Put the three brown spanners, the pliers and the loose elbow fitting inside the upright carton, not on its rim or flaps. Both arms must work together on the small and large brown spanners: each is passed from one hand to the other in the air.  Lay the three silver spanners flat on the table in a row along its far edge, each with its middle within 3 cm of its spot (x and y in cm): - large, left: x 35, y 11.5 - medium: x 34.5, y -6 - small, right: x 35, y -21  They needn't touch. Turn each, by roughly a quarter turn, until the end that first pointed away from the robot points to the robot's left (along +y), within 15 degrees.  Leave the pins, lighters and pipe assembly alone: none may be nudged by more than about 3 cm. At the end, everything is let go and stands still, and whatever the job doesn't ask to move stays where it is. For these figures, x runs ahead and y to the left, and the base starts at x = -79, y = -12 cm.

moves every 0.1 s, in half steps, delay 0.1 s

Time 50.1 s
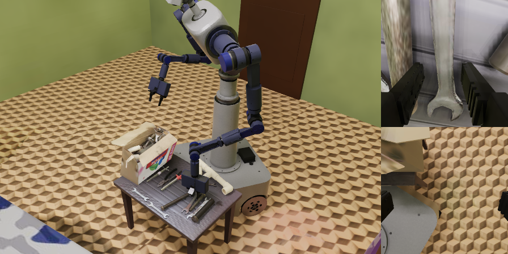C535 R439783731470589466426500568082e527736809 L504850588501600500413501548029e580738603 E500575

L502512501
L500510500
L498508499
L498504499
L500502500
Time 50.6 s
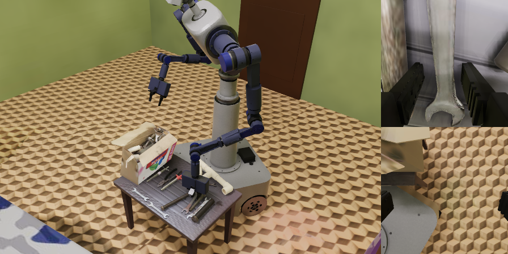C535 R439783731470589466426500568082e527736809 L504852588501600500413501549029e580738603 E500575

L499500502500500500470
L500500500500500500470
L500500500500500500485
L500500500500500500493
L500502500500500500493
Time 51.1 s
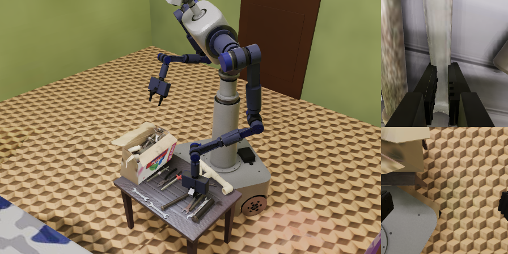C535 R439783731470589466426500568082e527736809 L504852588501600500413501549008e580738603 E500575

L498500499500500500493
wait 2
L500500500500504500493
L500500500500508500493
L500500500500514500493
L498500499500518500493
L498500499500512500493
L500500500
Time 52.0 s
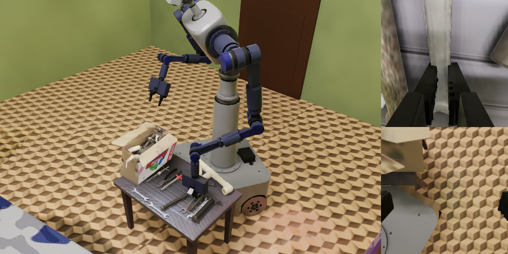C535 R439783731470589466426500568082e527736809 L504852589501600500419501558008e580738601 E500575

hold
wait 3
L500502500500500500520
L500502500500500500520
L490500485500500500513
L480500469
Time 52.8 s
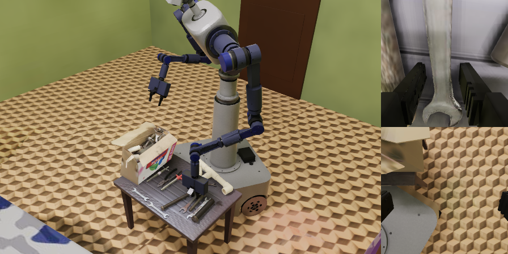C535 R439783731470589466426500568082e527736809 L503852588500600500419500559026e579739600 E500575

L467500453
L461498441
L469500456
L500500500500500500500 B500500500
L500500500500500500500
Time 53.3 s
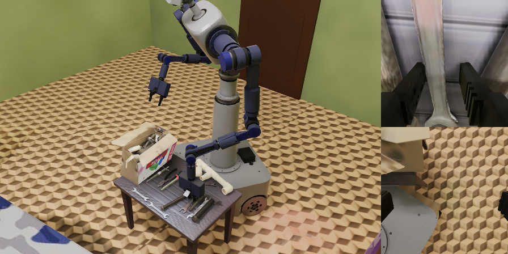C535 R439783731470589466426500568082e527736809 L499851585501600502421500561027e575740597 E500575

L498498501
L500496500
hold
hold
hold
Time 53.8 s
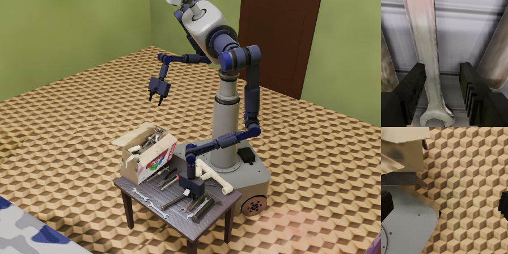C535 R439783731470589466426500568082e527736809 L500851587502600503421500561027e576740598 E500575

hold
L500498500
L499494498
L491492479498498501500
L486492463498496501500
L483494458497494503500
L479498455495494503500
L487500471
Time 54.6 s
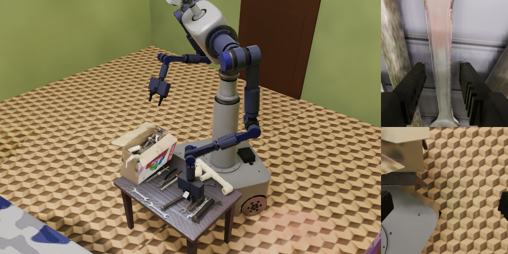C535 R439783731470589466426500568082e527736809 L497850578501600500419500559027e575740595 E500575

L493500488
hold
hold
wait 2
L500504500499498502500
L500506500
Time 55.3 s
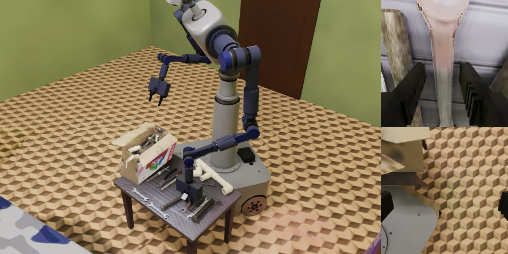C535 R439783731470589466426500568082e527736809 L496850576500600500419500558027e573740594 E500575

L500510500
L500514500
L500508500
L500504500
L501502498502498501473
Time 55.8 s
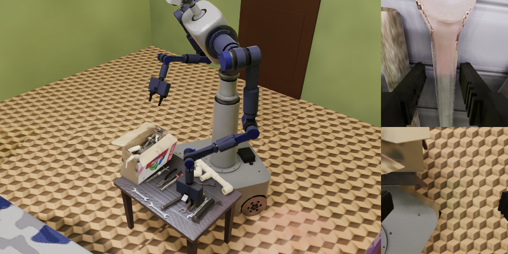C535 R439783731470589466426500568082e527736809 L496852576500600500418500558027e573740594 E500575

L501500498502498501473
L500500500500500500487
L500500500500500500493
L500500500500500500493
L500500500500500500493
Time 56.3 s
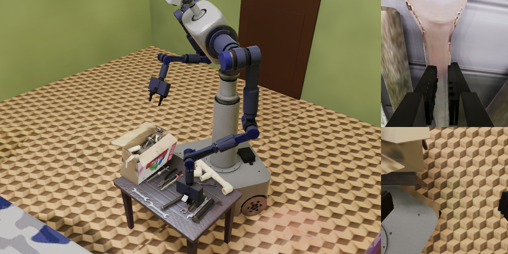C535 R439783731470589466426500568082e527736809 L496852576500600500418499557008e573740594 E500575

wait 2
L500492500
L500484500
L500458500
L502434501
L502448501
L502466501
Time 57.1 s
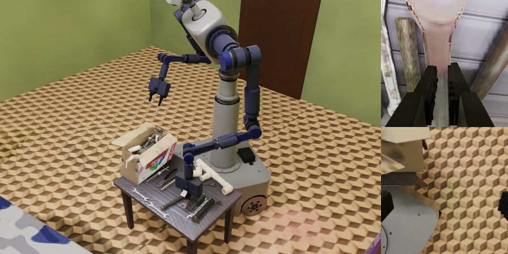C535 R439783731470589466426500568082e527736809 L495841576499600500418499557008e576740594 E500575

L502482501
L500496500
hold
hold
R504500487 L493486510
R507500475501498498500 L486474519
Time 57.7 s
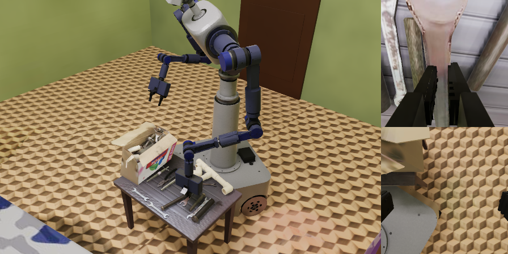C535 R439783730469589467426500568082e527736807 L495838576500600500418499557008e576739595 E500575

R519498439503496497500 L459442549
R527496404505494497500 L437412578501500498493
R532494384503494497500 L423402590
R534494381503494497500 L420400594502500499493
R536494379503494497460 L419400596
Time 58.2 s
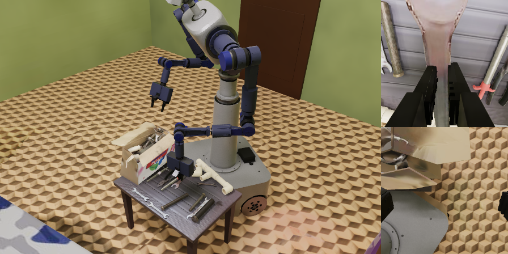C535 R446782706474591469423500564082e527737786 L480816596502600501417501556008e565741604 E500575

R534494379503494497460 L417398595504500501493
R534494379503494497466 L417402597
R534492379505494497483 L417404595502500499493
R536492379505494497500 L423430589
R534494381503494497500 L427456581
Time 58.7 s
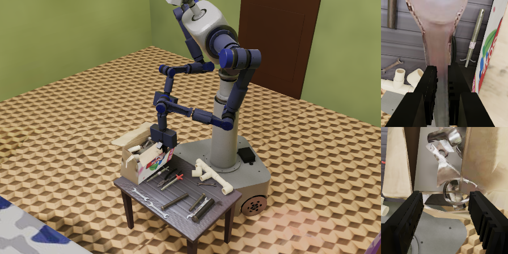C535 R455782676478593472420500560035e525733763 L461793619502600504417500556008e545741616 E500575

R532494384504494495500 L451478555
R531494390505494495500 L472494532502500501493
R521492417e462484450 L490500514
R514494444500496500500e461496475 L497498503
R505498474
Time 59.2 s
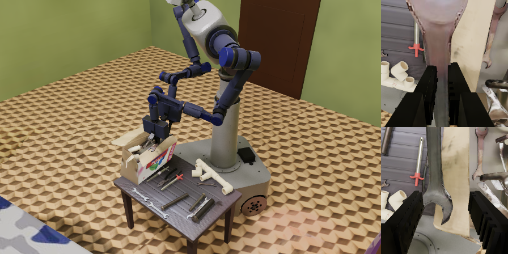C535 R463781649483595474417500556035e518727744 L452789630503600504417500556008e534739622 E500575

R502500494
hold
Re484506504
Re484506504
hold
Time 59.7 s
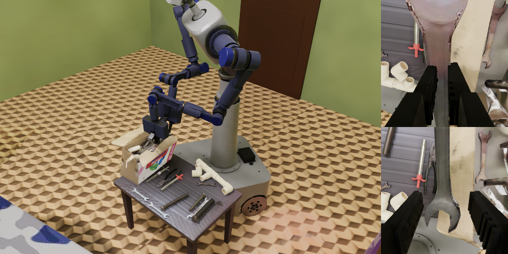C535 R463780648482595474417500556035e515727743 L452789630503600504417500556008e534739622 E500575

hold
hold
R501504498
R499510496
R496524491
R496536486e468508504
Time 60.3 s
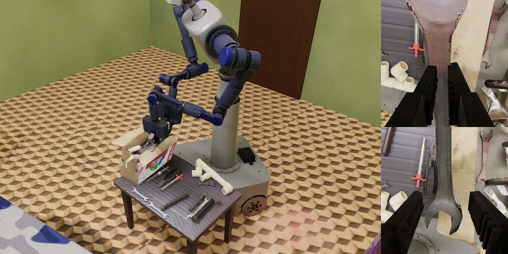C535 R463782647483595474417500555035e514728743 L452789630503600504417500556008e534739622 E500575

R495534488e463510504
R494530492
R498516493
R499508498
R498502499500502500466e482504503
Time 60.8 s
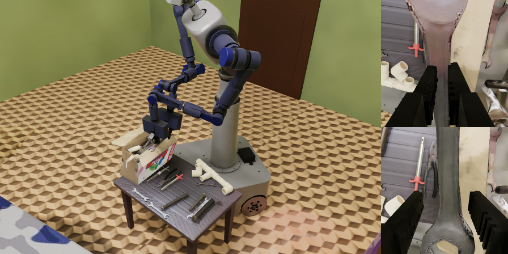C535 R462789645483595474417500555035e509729744 L452789630503600504417500556008e534739622 E500575

R500500500500502500466e484504504
R500500500502498501480
R500502500500500500493
R500502500500500500493
R500500500500500500493
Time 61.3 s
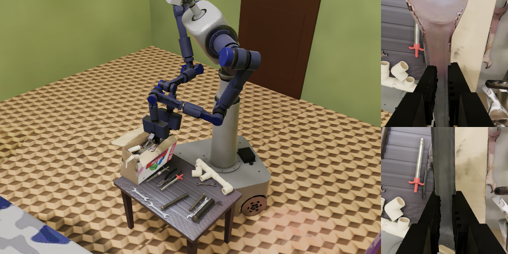C535 R462789644482595474417500556008e507729744 L452789630503600504417500556008e534739622 E500575

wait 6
L500500500500500500520
L500500500500500500520
L500502500500500500513
hold
hold
hold
L499494498
L495486495
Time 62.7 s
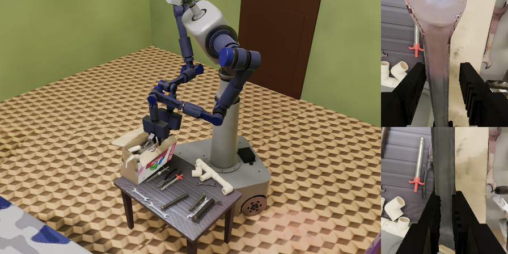C535 R462790645483595474417500556008e507729744 L452789630503600504417500556027e533739622 E500575

L493476488
Re482506505 L490468483
R490498507502500499493e472504503 L512478464
R479494515507502498493 L538490446
R449486536515508490493 L564518426498500499500
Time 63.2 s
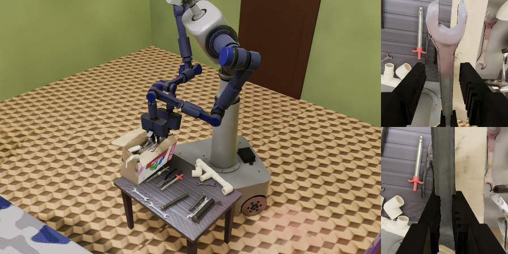C535 R461790647484596477418500557008e502729743 L453782622502600504417499556027e536740618 E500575

R420482557522510481493 L578542412
R419492554521512483493 L586572406498500499500
R426506548521512485493e422486481 L588594406498502501500
R454546531513506489493e438496499 L590602407498502501491
R473576513505502497493 L588602406496500499491
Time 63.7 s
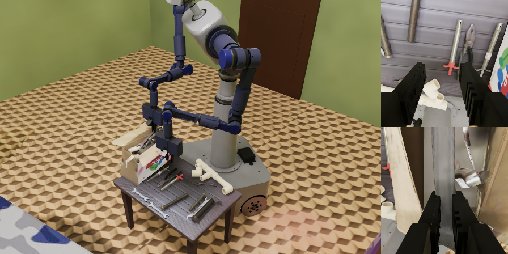C535 R441792659496600495423500564008e489726738 L474802597500600502418498558021e559742606 E500575

R492590508 L586602408
R499590502 L588602408498502499500
R500572500 L588600406
R499554502 L586600406
R500532500e480500505 L571582422498500501500
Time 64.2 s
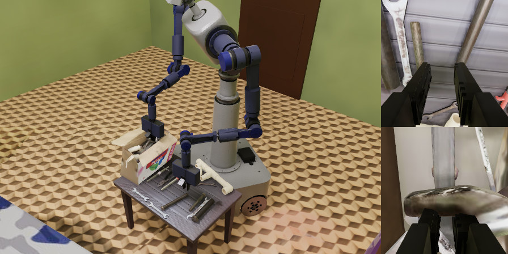C535 R441813660497600496423500564008e485727739 L497830572500600501419499559018e578739594 E500575

R500514500e482500505 L559566437
R496504499500500500514 L535540464
R500500500500500500512 L514514485
R500500500500500500507 L505504495
hold
